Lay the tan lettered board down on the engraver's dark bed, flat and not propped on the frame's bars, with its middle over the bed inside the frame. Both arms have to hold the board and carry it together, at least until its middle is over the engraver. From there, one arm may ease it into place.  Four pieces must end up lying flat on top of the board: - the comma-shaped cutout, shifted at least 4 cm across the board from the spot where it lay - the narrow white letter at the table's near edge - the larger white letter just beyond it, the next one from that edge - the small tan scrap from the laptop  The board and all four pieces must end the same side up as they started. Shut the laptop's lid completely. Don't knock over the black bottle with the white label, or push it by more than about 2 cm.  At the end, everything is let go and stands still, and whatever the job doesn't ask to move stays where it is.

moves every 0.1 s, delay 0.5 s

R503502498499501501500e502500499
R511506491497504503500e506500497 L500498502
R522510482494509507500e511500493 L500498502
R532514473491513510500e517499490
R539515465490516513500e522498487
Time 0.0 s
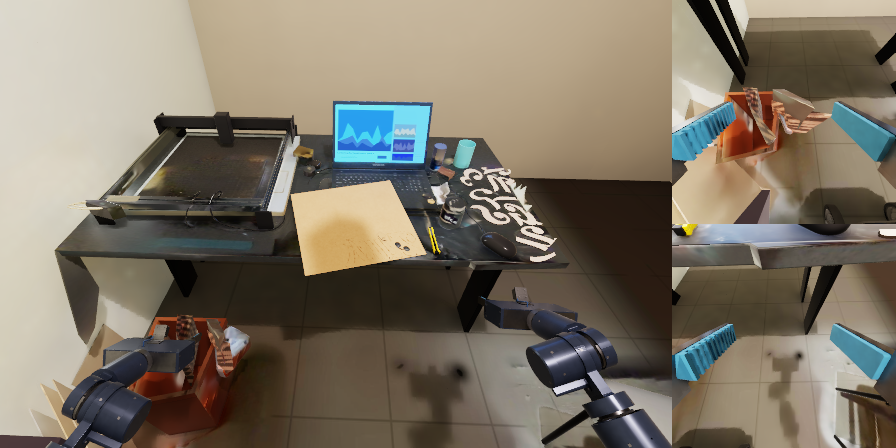C542 R603681375501566575600503495092e607641248 L396698360502568573600501496092e387645234 E500541

R543514457488519514500e526497483
R544511450487522515500e530495482
R543507444486523516500e532492479
R541502440485523515500e533490479
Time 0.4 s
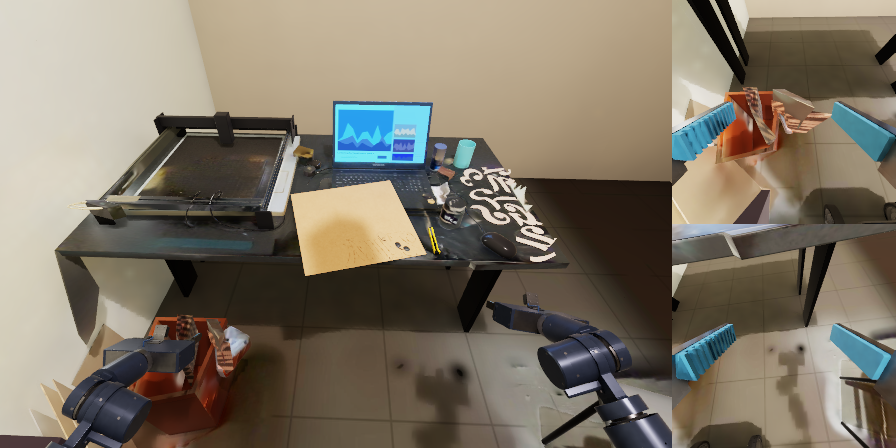C542 R610683369503570571598512484092e610641246 L396698360502568573600501496092e387645234 E500541

R537496438486524514500e534487478
R532491435485523513500e533485476
R527486434485522511500e533482478
R523480435485521509500e531480478
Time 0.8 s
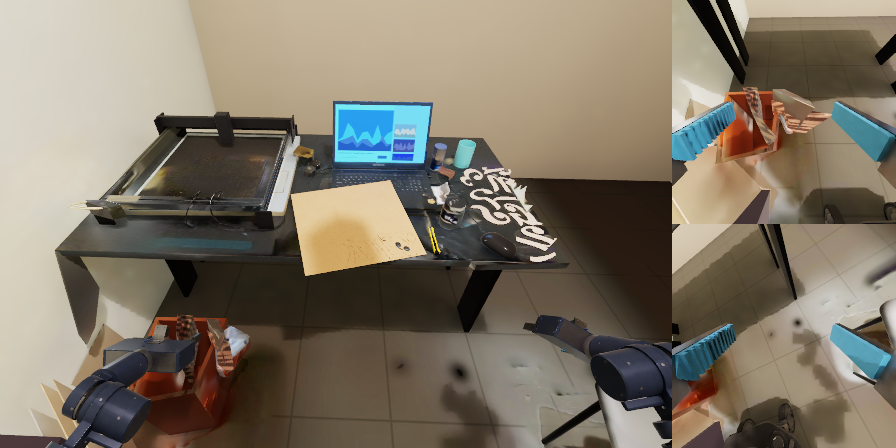C542 R627688349504582557583529452092e622639238 L396698360502568573600501496092e387645234 E500541

R519477437485518507500e529479481
R516476441486516504500e527478483
R514476445487514502500e524478484
R511476450488512501500e520479487
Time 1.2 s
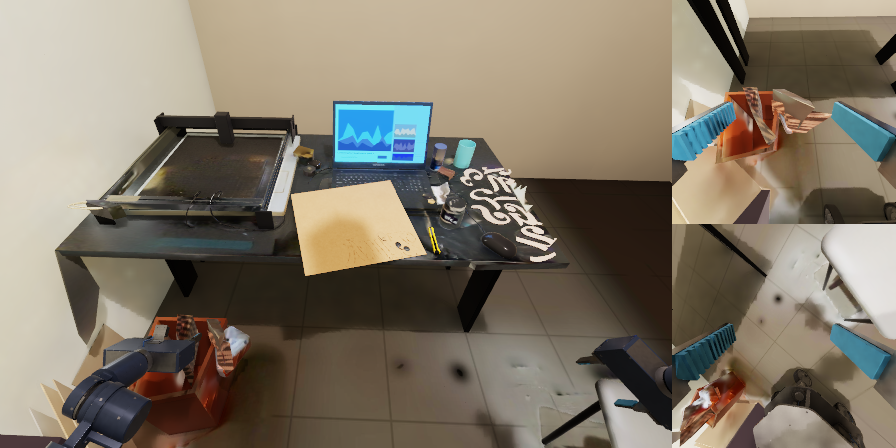C542 R642684322501593537551531420092e636633228 L396698360502568573600501496092e387645234 E500541

R509478457489510500500e517482490
R508482466491507499500e513485493
R506487475493505498500e509488495
R503493486496503499500e505493497
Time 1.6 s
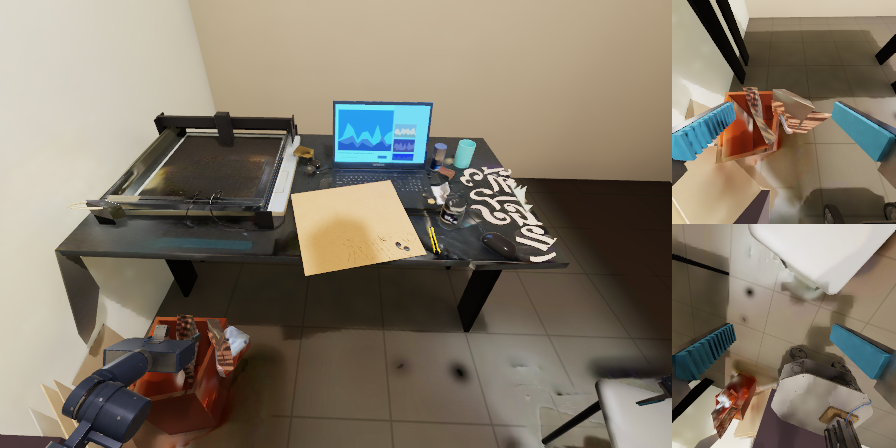C542 R649674295498599517523517404092e648624220 L396698360502568573600501496092e387645234 E500541

R502498494e502498499
hold
hold
hold
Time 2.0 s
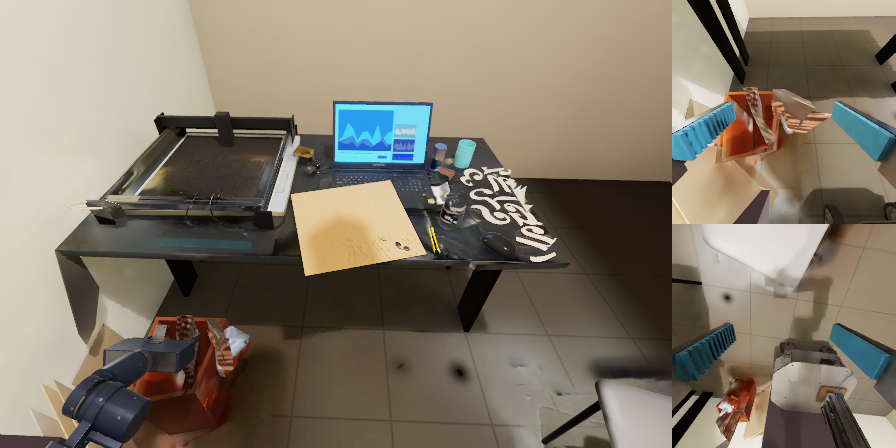C542 R652664279499600503509503400092e654617215 L396698360502568573600501496092e387645234 E500541

hold
L501501500e500500499
L502501499501503502500e501500497
L505503498503506504500e503500493
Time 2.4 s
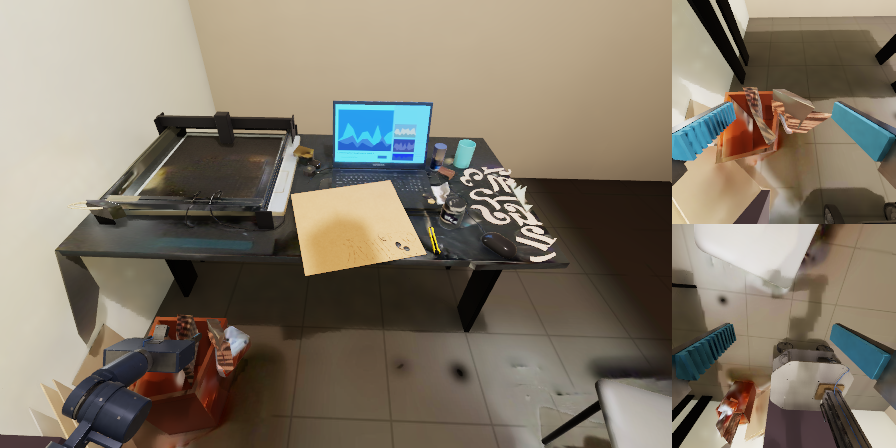C542 R652663276500600501507501400092e656616214 L396698360502568573600501496092e387645234 E500541

L509505496504507505500e504501490
L512506493504509508500e505500487
L515507492506512510500e507500485
L518507490507514510500e508500482
L521506488508515511500e508499480
L525507484509516513500e509498478
L529505480510518514500e510497476
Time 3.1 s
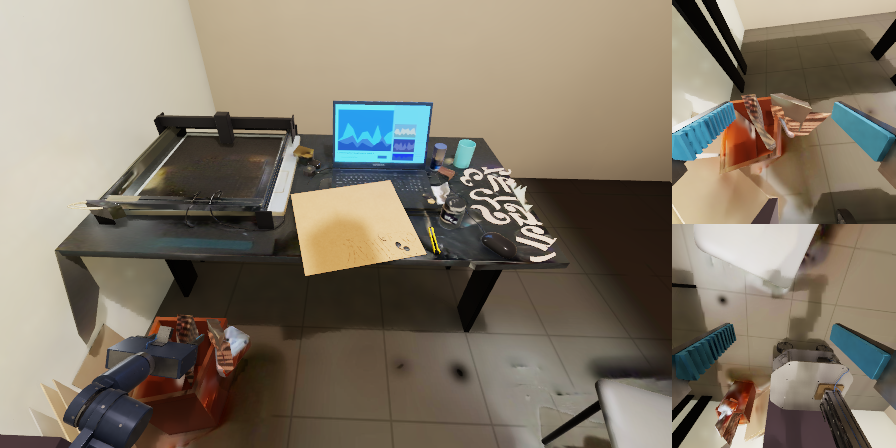C542 R652663276500600501507501400092e656616214 L399698359505564577598511485092e388645230 E500541

L531504476511519515500e511496475
L534503473512519515500e511495474
L538501469513519515500e512493474
L541498465514519514500e512492473
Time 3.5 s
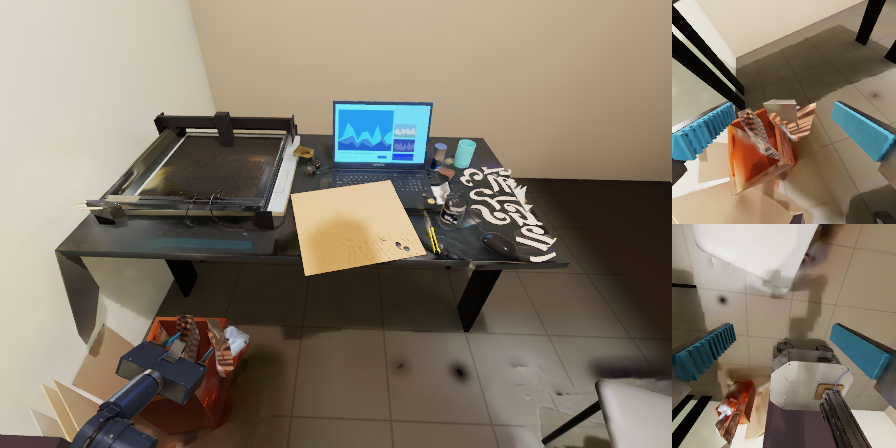C542 R652663276500600501507501400092e656616214 L408701354513555583588532465092e392644222 E500541

L542496460515518514500e513490473
L544492457517519515500e515489473
L544490453517517513500e513488474
L544486451517516512500e512487475
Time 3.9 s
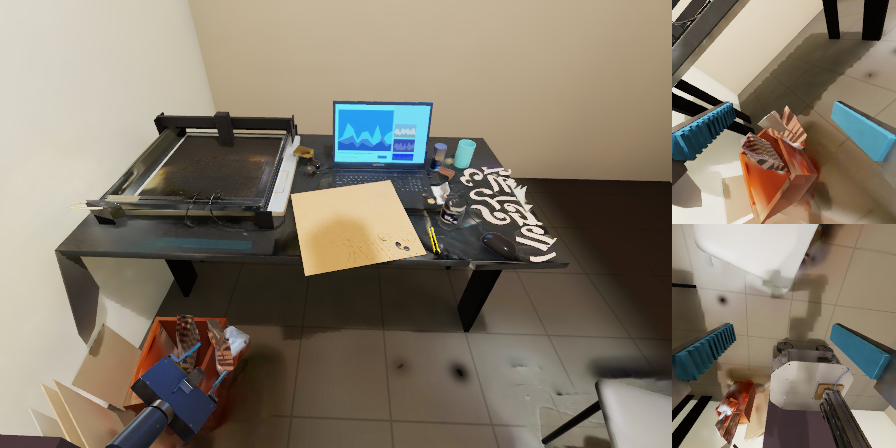C542 R652663276500600501507501400092e656616214 L422702343526543586563560451092e396642211 E500541

L542484449517515510500e511486476
L541482449518514510500e511486479
L539478450518513508500e511486480
L535477451516511506500e510486481
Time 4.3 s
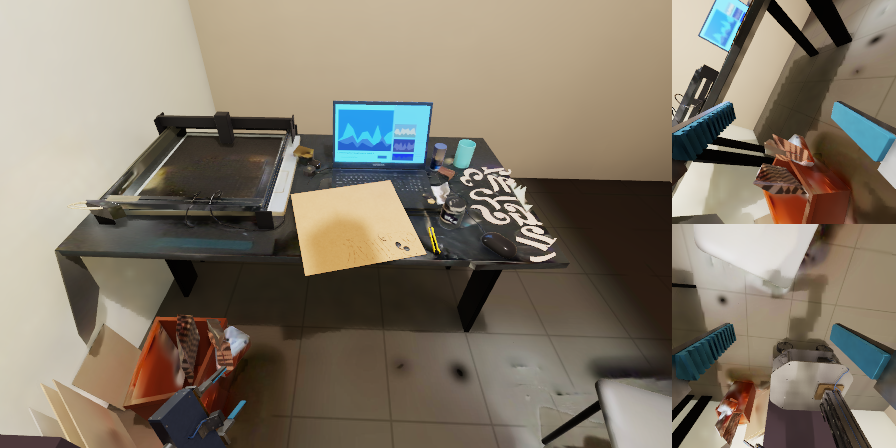C542 R652663276500600501507501400092e656616214 L439699327541530586537580454092e401638201 E500541

L531475453516509505500e509486482
L527476455515507504500e509487484
L523476459514506503500e508488487
L519478464512505502500e507489489
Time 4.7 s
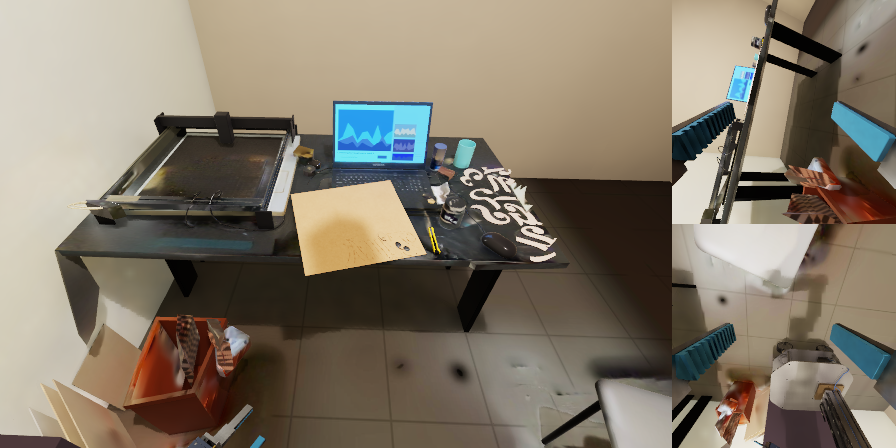C542 R652663276500600501507501400092e656616214 L459690302558513581513596476092e406631190 E500541

L516481470510504502500e506491491
L512485477508502501500e505493493
L508489483506501500500e503495496
L504493490503501500500e502497498
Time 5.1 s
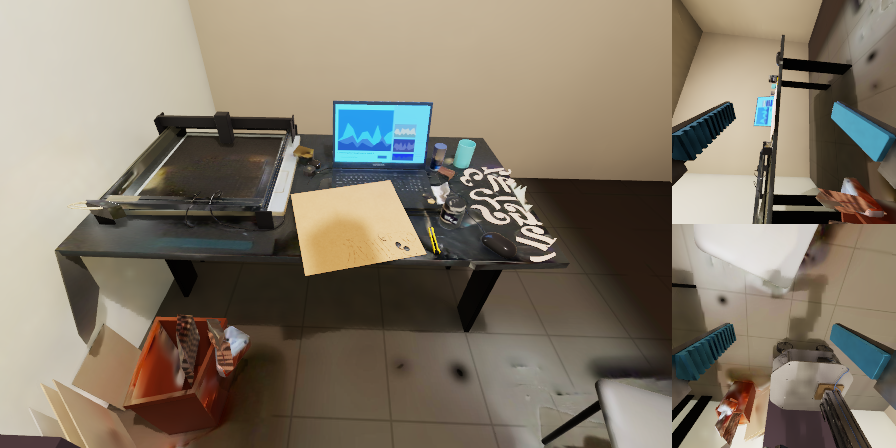C542 R652663276500600501507501400092e656616214 L469681285566500575504600496092e409626184 E500541

L502498497e501499499
hold
hold
hold
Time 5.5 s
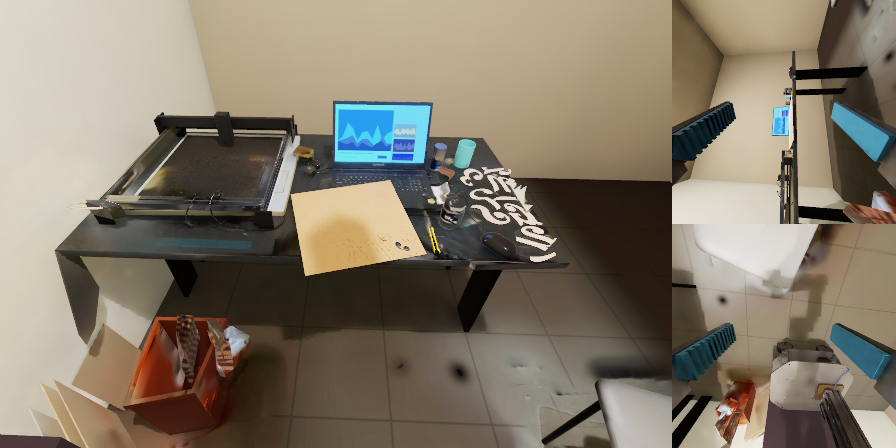C542 R652663276500600501507501400092e656616214 L475673272569490571502599511092e412623180 E500541

hold
B505499501
B510499502
B515499503
B519498503
B520498503
B521497504
B521497504
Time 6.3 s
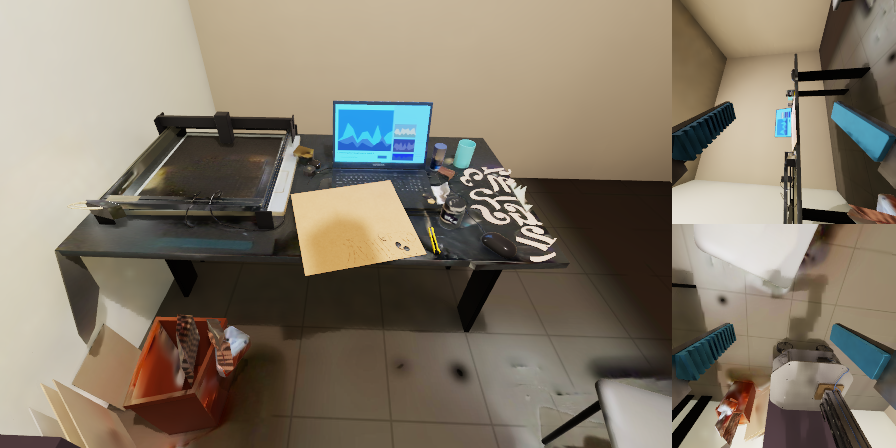C542 R652663276500600501507501400092e656616215 L476672271570490571502599512092e412622180 E500541

B521497504
B521497504
B521497503
B520497503
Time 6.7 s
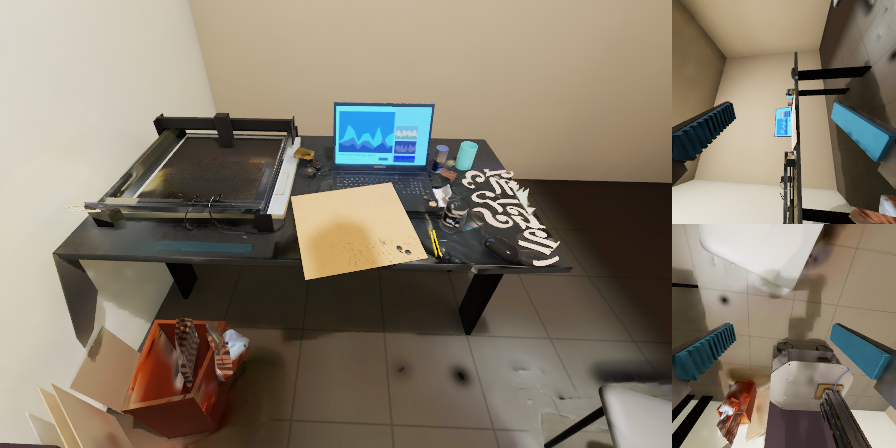C542 R661659272500600501508501400092e665612210 L485669266570490571502599512092e421618175 E500541

B520497503
B520497504
B521498504
B521498504
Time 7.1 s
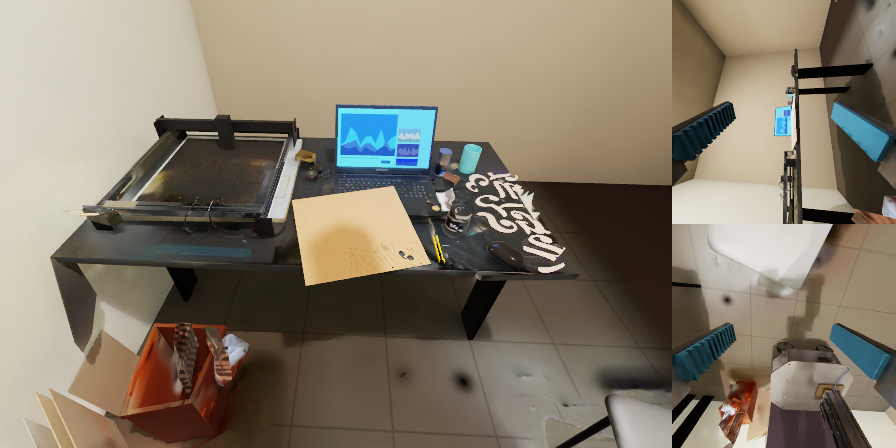C542 R655659275500600501508501400092e659612214 L479669269569490571502599512092e416618177 E500541

B521498504
B521497504
B521497503
B521497503
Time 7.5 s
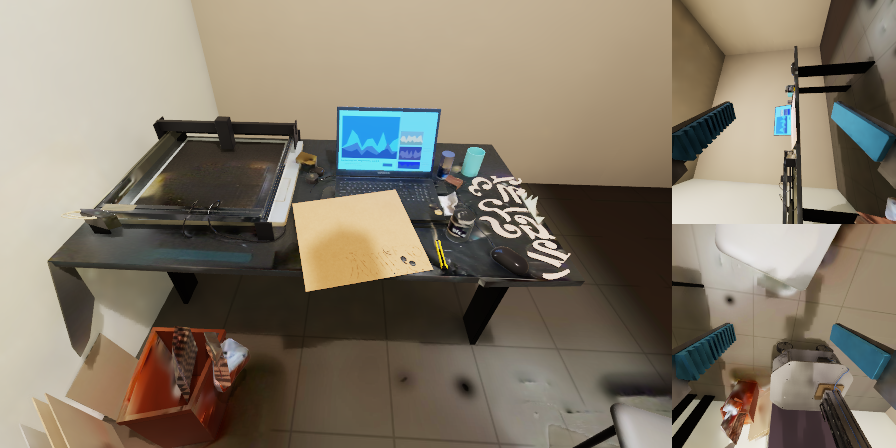C541 R656659276500600501508501400092e660612214 L480668270569490571502599512092e417618178 E500541

B521497504
B521497504
B520497504
B520497504
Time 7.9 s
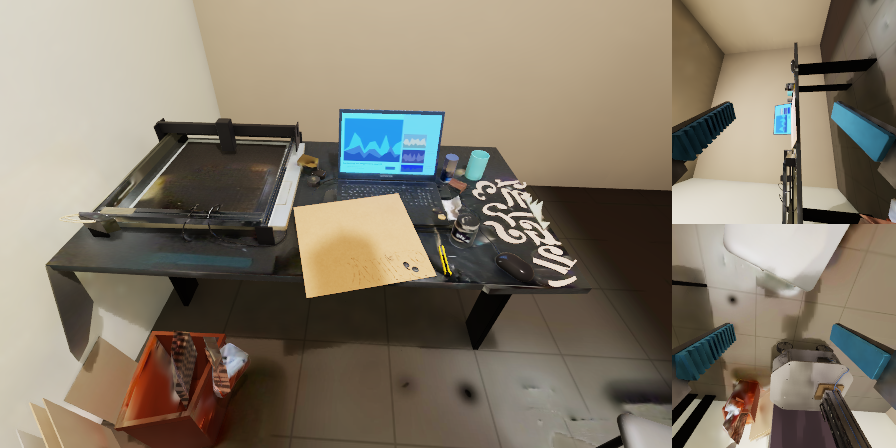C542 R654657273500600501507501400092e658610211 L478667268570490571502599512092e414616176 E500541

B520497503
B521497503
B521497503
B521497504
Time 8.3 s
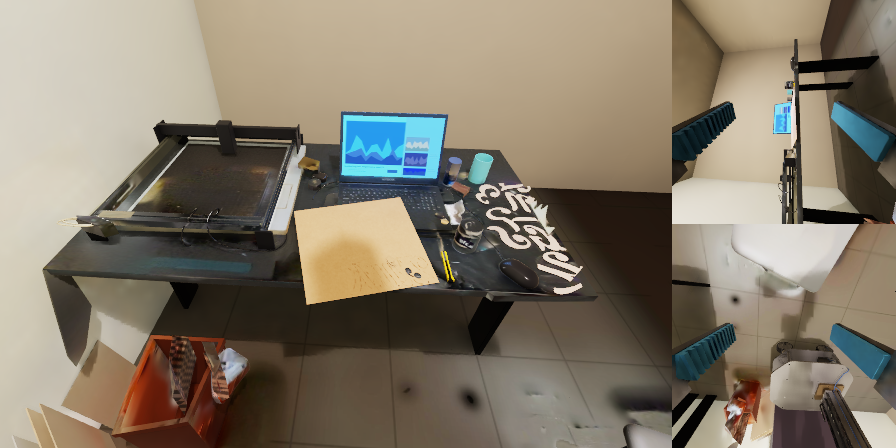C541 R657657275500600501507501400092e661610213 L481667270570490571502599512092e417616178 E500541

B521497504
B521497504
B521497504
B521497504
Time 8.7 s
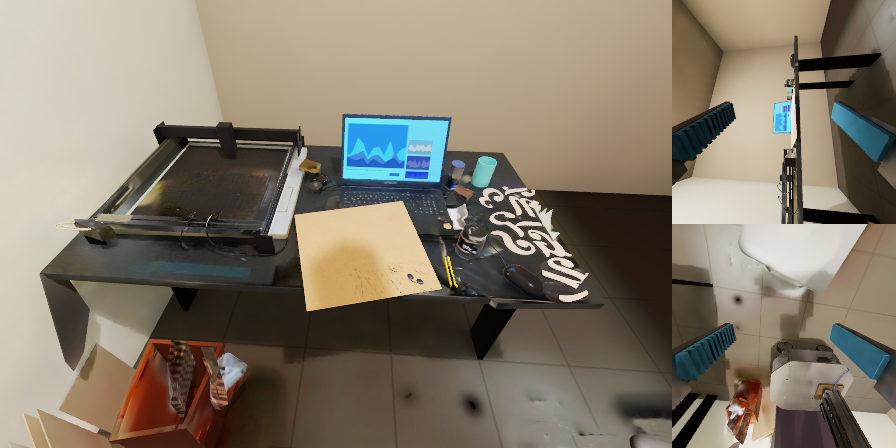C542 R656660275500600501507501400092e659613213 L479669270570490571502599512092e415619178 E500541

B520497504
B520497504
B520497503
B520497503
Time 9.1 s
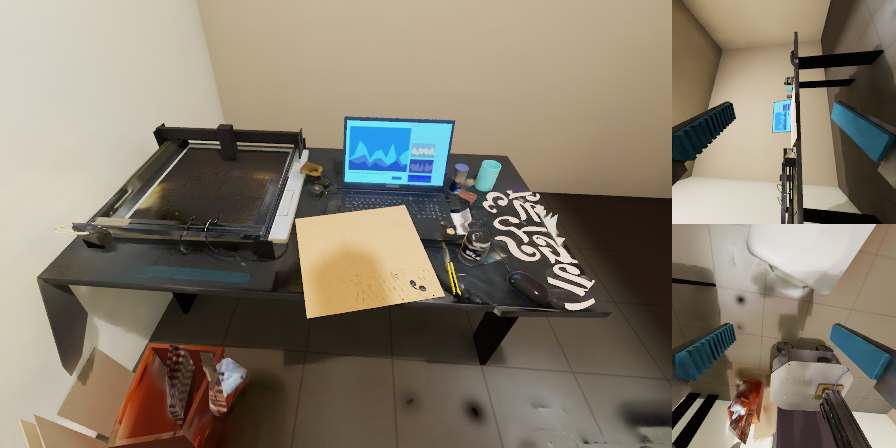C542 R656660273500600501507501400092e659612212 L480669268570490571502599512092e416619177 E500541

B521497504
B521497504
B521497504
B521497504
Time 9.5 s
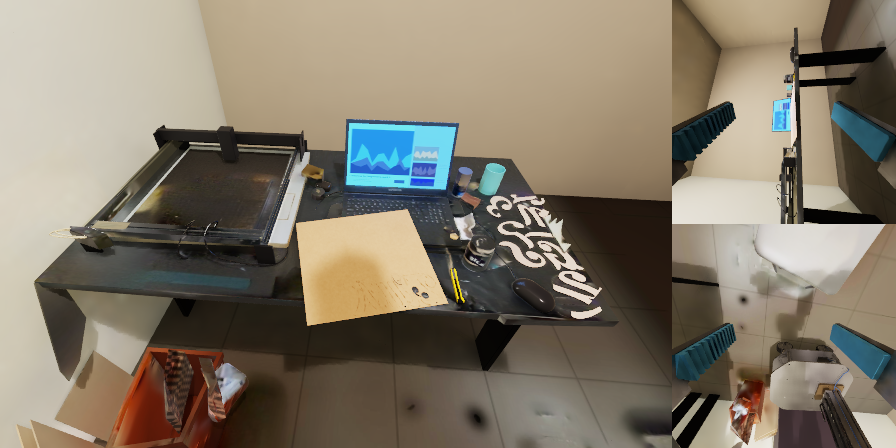C542 R654657275500600501507501400092e657610213 L478667270570490571502599512092e414616178 E500541

B521497503
B521497503
B521497504
B521497504
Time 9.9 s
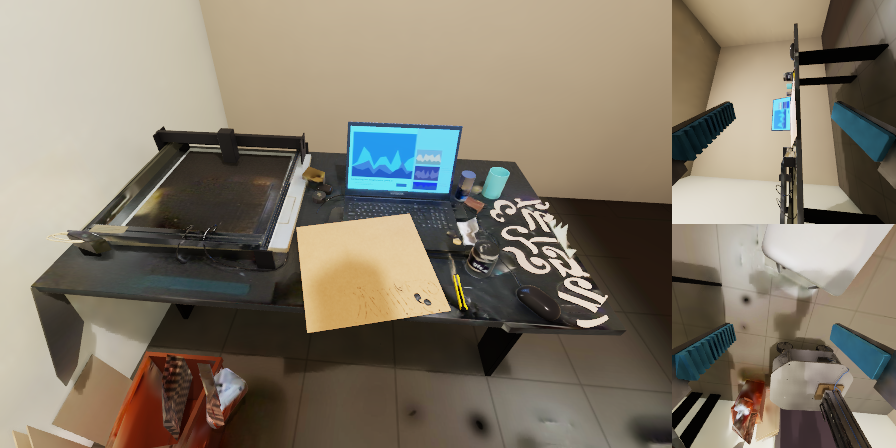C542 R656660275500600501507501400092e660613214 L480670270570490571502599512092e417619178 E500541

B520497504
B520497504
B520497504
B521497503
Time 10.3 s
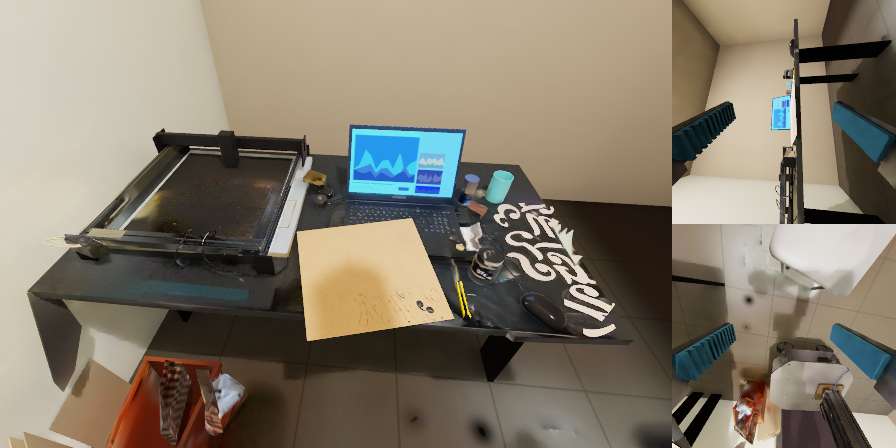C542 R656660277500600501507501400092e659613215 L480669272570490571502599512092e416619180 E500541

B521497503
B521497503
B521497504
B521497504
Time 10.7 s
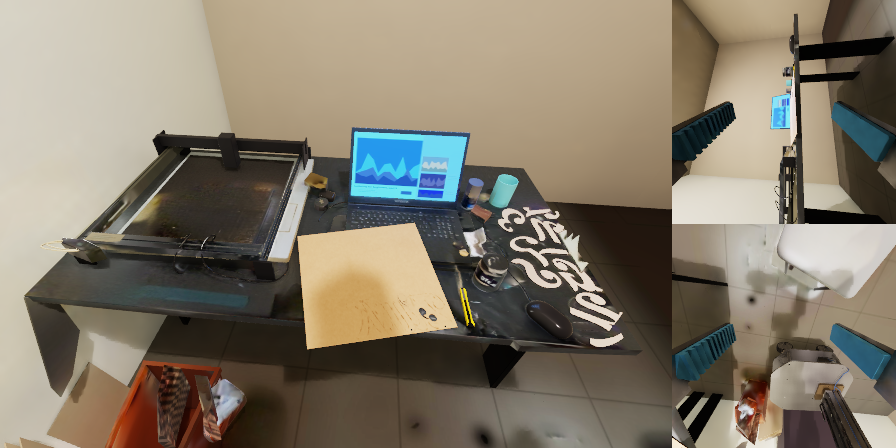C542 R655658273500600501507501400092e658611211 L479667268570490571502599512092e414617177 E500541

B520497504
B520497504
B520497503
B521497503
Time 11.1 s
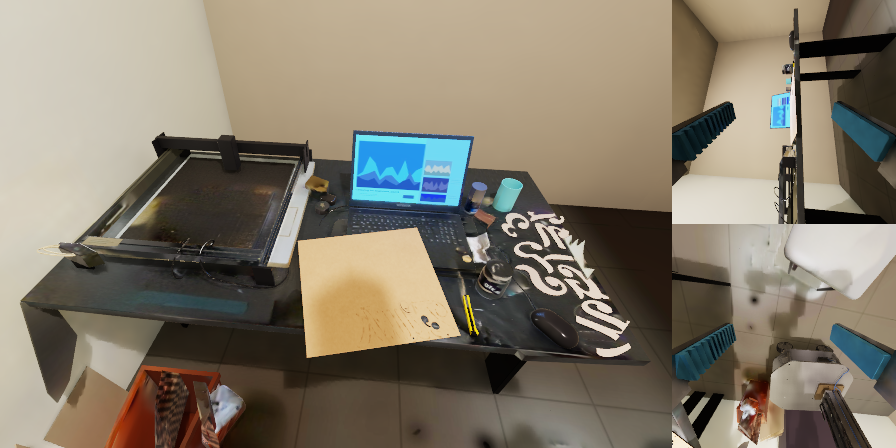C542 R656662273500600501507501400092e659615211 L480671268570490571502599512092e416621176 E500541

B521497504
B521497504
B521497504
B521497504
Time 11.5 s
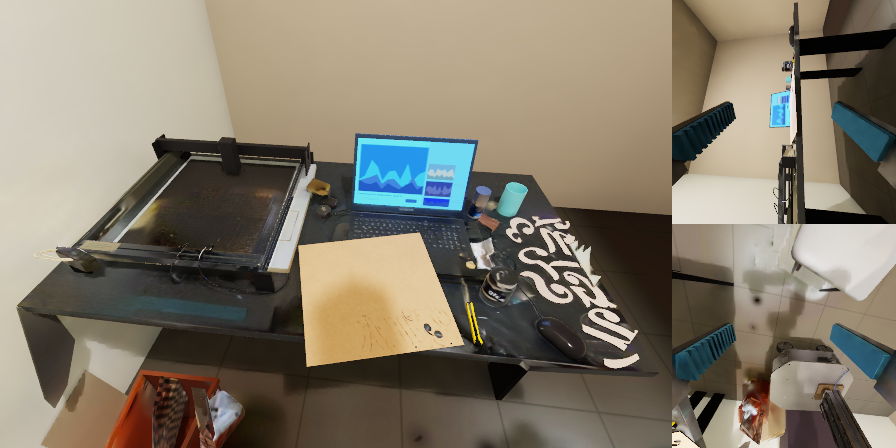C542 R656662275500600501507501400092e659615213 L480671270570490571502599512092e416621179 E500541

B520497503
B520497503
B520497504
B521497504
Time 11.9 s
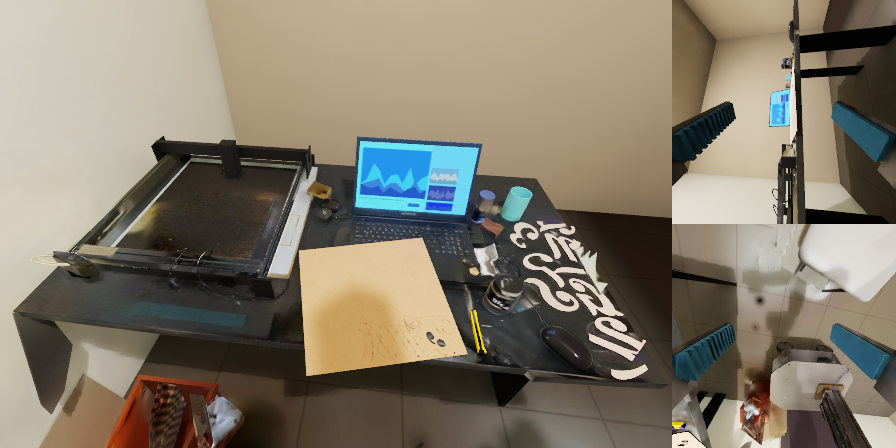C542 R659656275500600501507501400092e662608213 L483665270570490571502599512092e419615179 E500541

B521497504
B521497504
B521497503
B521498504
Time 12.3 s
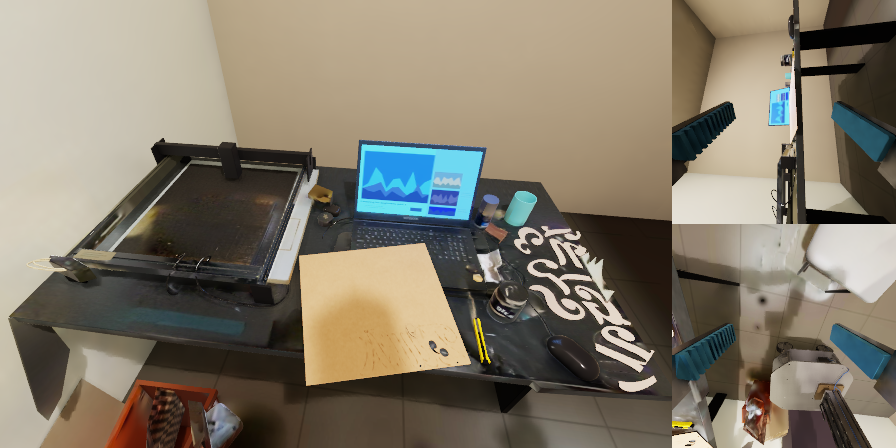C542 R656657275500600501508501400092e660610214 L480666269569490571502599512092e416616177 E500541

B521498504
B520498503
B520498504
B520498504
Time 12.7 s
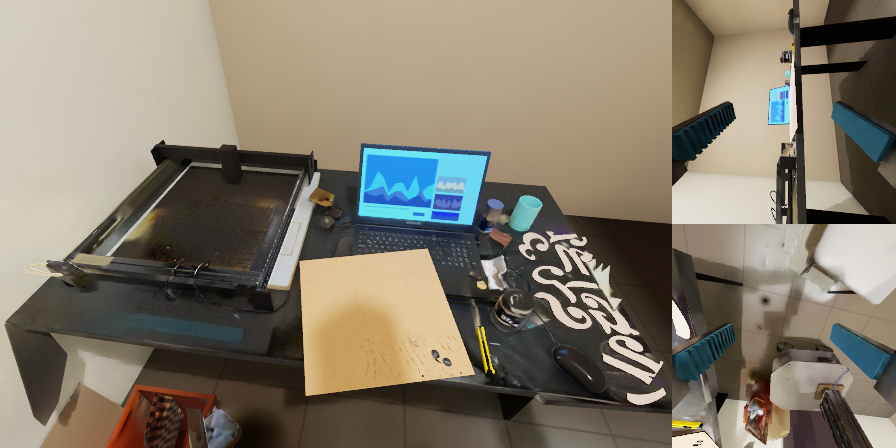C541 R659658275500600501508501400092e663610214 L483667269569490571502599512092e420617177 E500541

B521498504
B521498503
B521498503
B521498504
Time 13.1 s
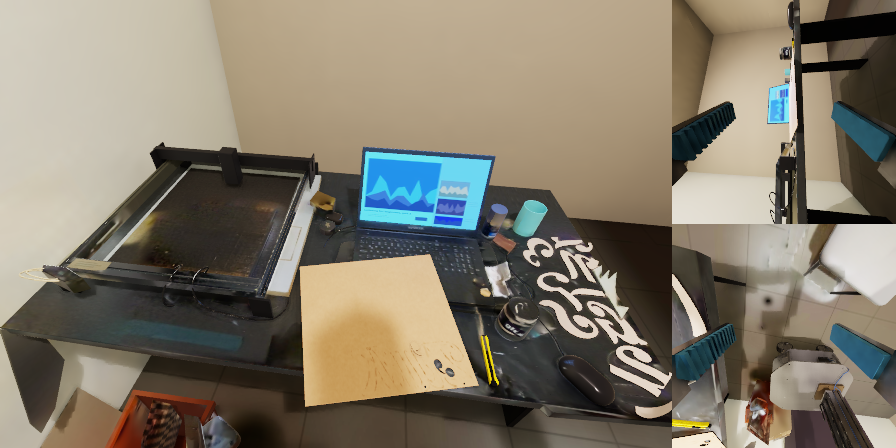C541 R657658276500600501507501400092e661611214 L481668271570490571502599512092e417617179 E500541

B521498504
B521498504
B521498504
B521498503
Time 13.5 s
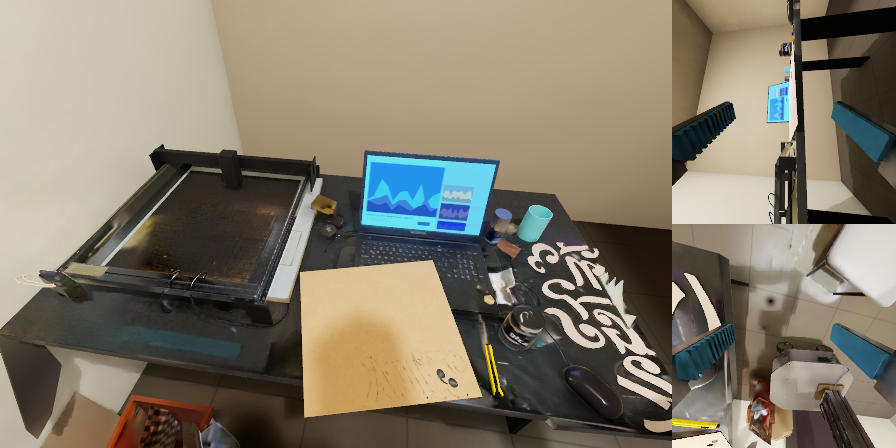C541 R658658276500600501508501400092e661611214 L482668270569490571502599512092e418617178 E500541

B521498503
B520499503
B520499504
B520499504
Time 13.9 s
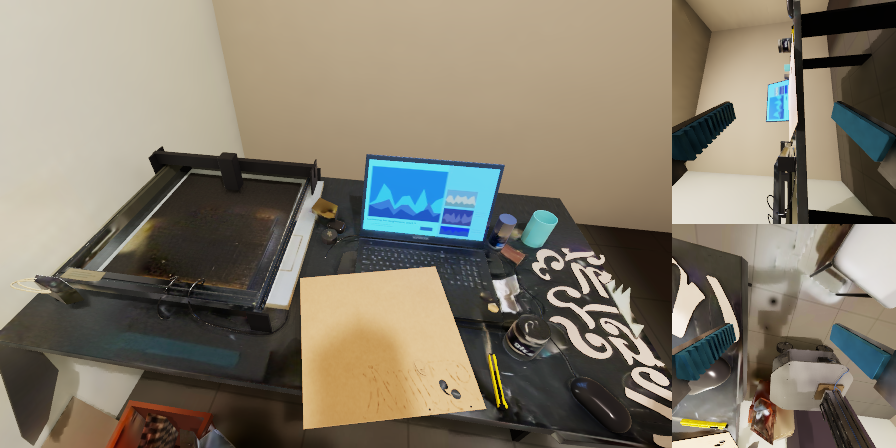C542 R657659273500600501506501400092e660612212 L481668270570490570502599512092e416618179 E500541

B521499504
B521499504
B521499504
B521499504
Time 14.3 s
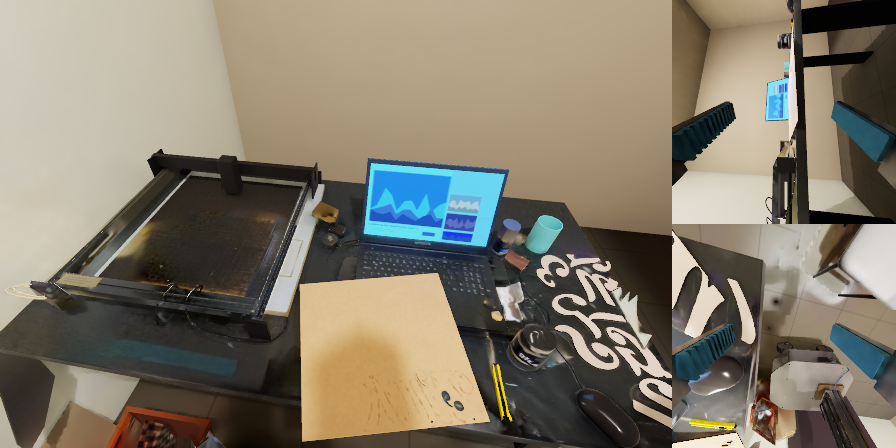C542 R657660277500600501508501400092e660613215 L481669271569490571502599512092e417619179 E500541

B516500503
B511500502
B506500501
hold
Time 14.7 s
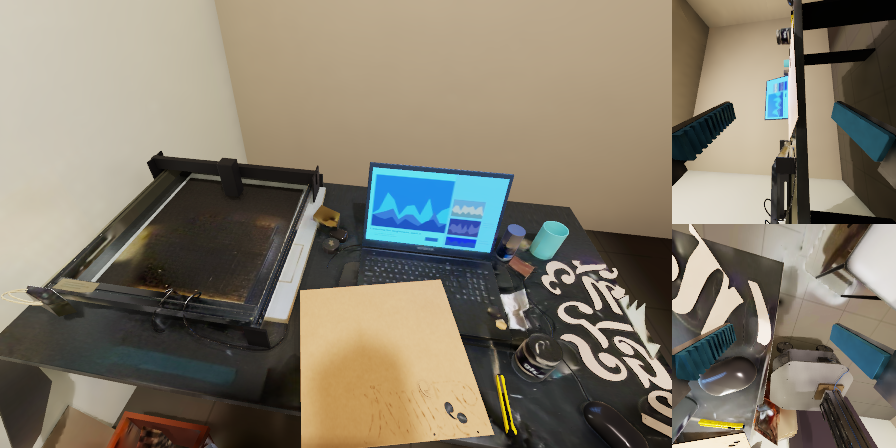C541 R655660276500600501507501400092e659613214 L479669272570490571502599512092e415619180 E500541

hold
hold
R498510502e498502497
R494528503e494505492
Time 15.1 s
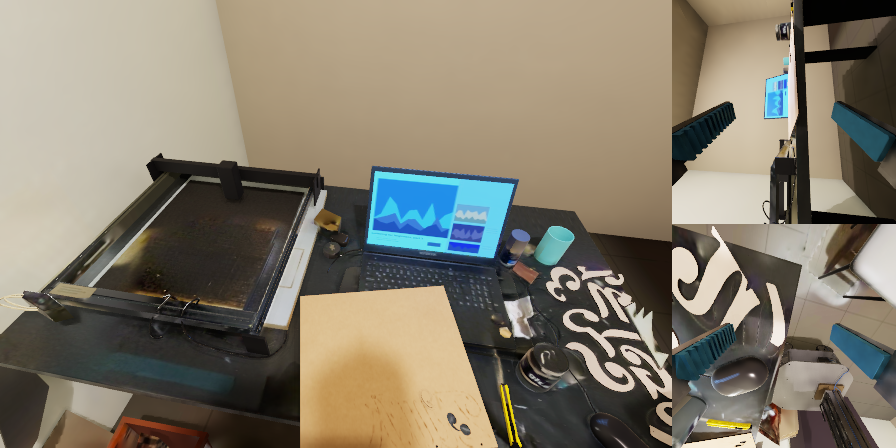C541 R655656277500600501508501400092e659609215 L479666270569490572502599512092e416615178 E500541

R493531502500499500500e493505491
R497516500e496502495
R500503499
hold
hold
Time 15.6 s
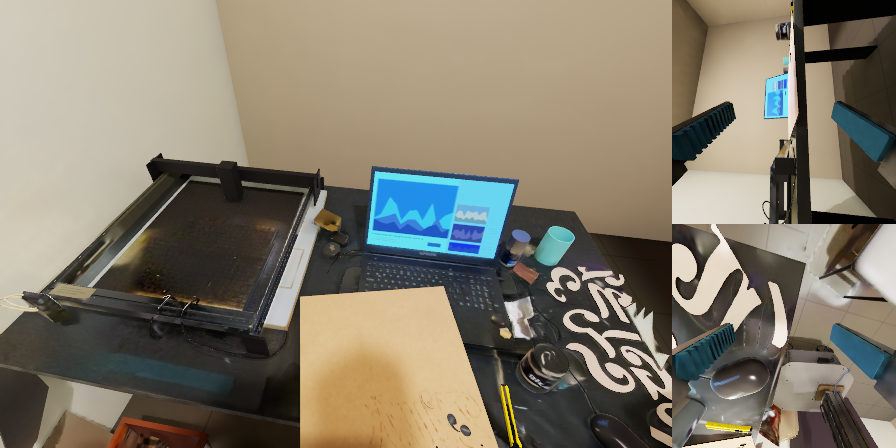C541 R654659278500600501509501400092e659609215 L479666270569490572502599512092e416615178 E500541

hold
R500501500500500500460
R500502501500500500460
R500503501500500500464
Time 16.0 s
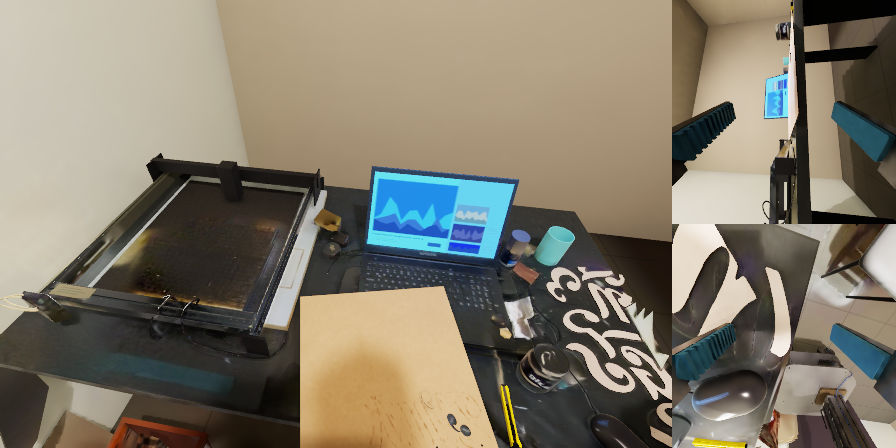C541 R653666278500600500510500400092e657610213 L479666270569490572502599512092e416615178 E500541

R500503501500500500482
R500502501500500500493
R500502501
R500503501
R500503501
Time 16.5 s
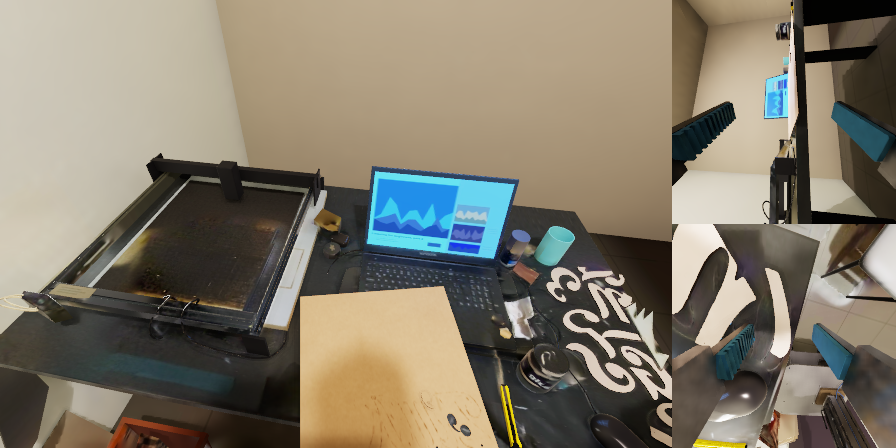C541 R653666278500600500509500400050e657610213 L479666270569490572502599512092e416615178 E500541

R500502501
hold
R500502501
R500503500
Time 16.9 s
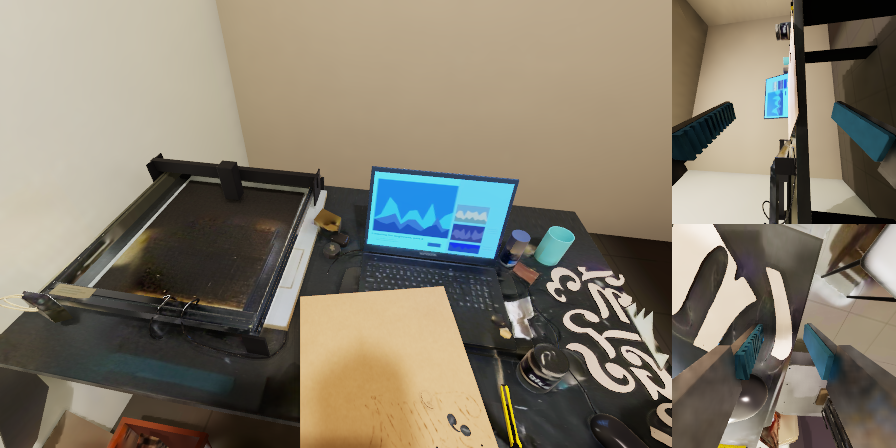C541 R653667278500600500509500400039e657611213 L479666270569490572502599512092e416615178 E500541

hold
hold
R500501501
R500502500
